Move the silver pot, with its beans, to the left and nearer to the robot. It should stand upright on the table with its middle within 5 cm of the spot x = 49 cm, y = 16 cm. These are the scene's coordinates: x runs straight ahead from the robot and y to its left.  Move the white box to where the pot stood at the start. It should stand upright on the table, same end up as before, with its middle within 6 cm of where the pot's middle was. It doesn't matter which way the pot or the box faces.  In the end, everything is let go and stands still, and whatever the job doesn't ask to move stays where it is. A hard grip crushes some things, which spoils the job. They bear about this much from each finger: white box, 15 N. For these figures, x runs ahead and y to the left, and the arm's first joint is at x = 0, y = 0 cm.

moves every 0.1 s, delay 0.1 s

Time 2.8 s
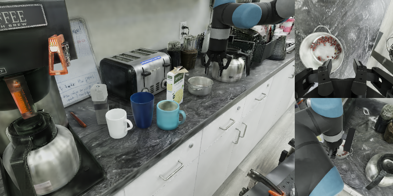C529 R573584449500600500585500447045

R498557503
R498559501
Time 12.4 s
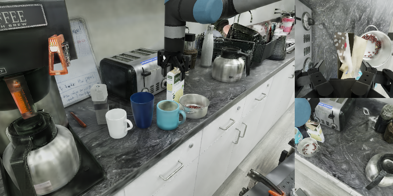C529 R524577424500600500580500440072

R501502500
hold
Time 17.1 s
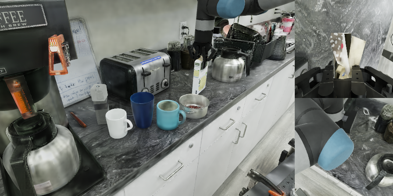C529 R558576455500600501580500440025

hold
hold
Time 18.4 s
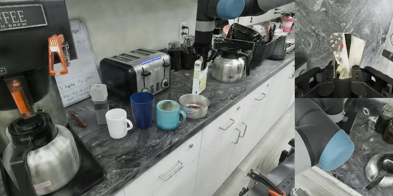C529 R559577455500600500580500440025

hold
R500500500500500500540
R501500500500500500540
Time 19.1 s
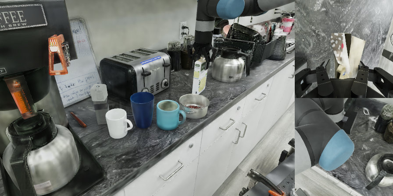C529 R559577455500600500580500440057

R500489500500500500508
R500477500500500500507
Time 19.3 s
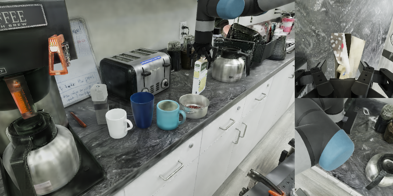C529 R559577455500600500580500440067

R500455499
R500436499
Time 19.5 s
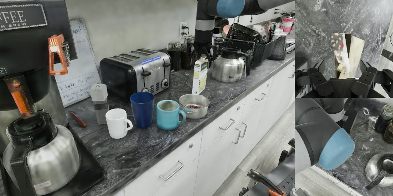C529 R559575455500600500580500440072

R493433486
R485435474
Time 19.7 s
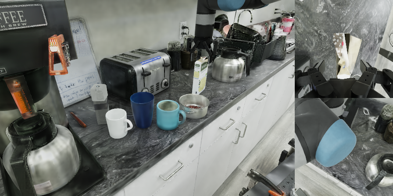C529 R558566455500600500580500440072

R482451468
R480465467
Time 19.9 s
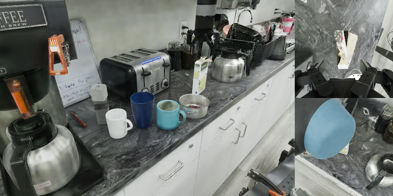C529 R557561453500600500580500440072

R485478475
R490487483
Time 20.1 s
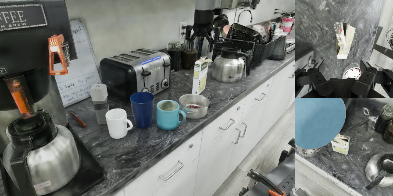C529 R555556449500600500580500440072

R495492490
R498495495
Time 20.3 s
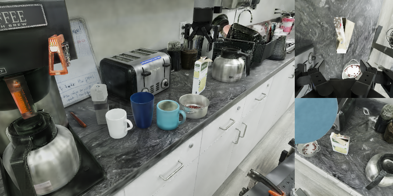C529 R553554446500600500580500440072

R499496497
R500497498
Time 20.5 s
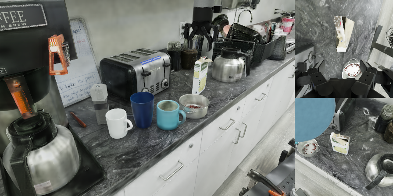C529 R553554446500600500580500440072

R500498499
hold
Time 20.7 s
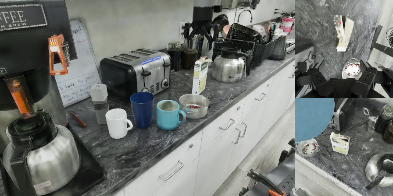C529 R553554445500600500580500440072

hold
hold
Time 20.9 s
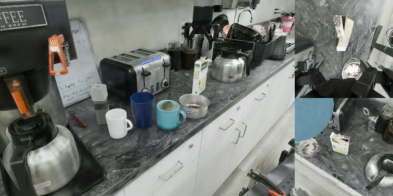C529 R553553445500600500580500440072

hold
hold
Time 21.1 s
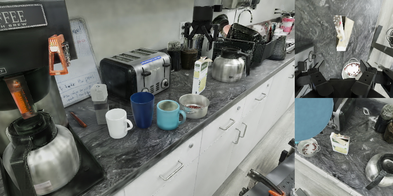C529 R553553445500600500580500440072

hold
hold
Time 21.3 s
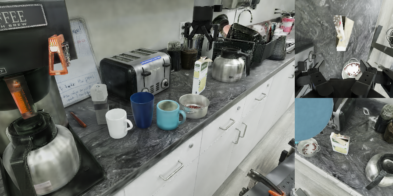C529 R553553445500600500580500440072

hold
hold
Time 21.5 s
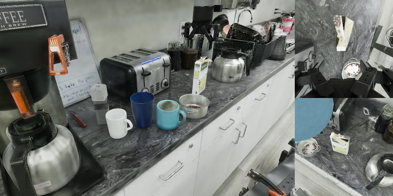C529 R553553445500600500580500440072

hold
hold
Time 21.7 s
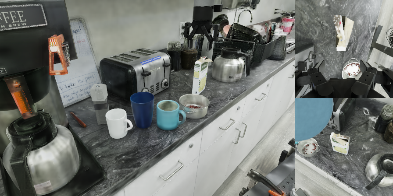C529 R553553445500600500580500440072

hold
hold
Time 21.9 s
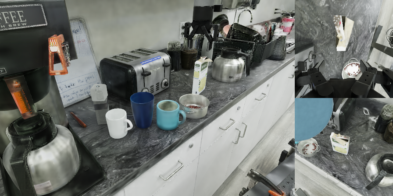C529 R553553445500600500580500440072

done
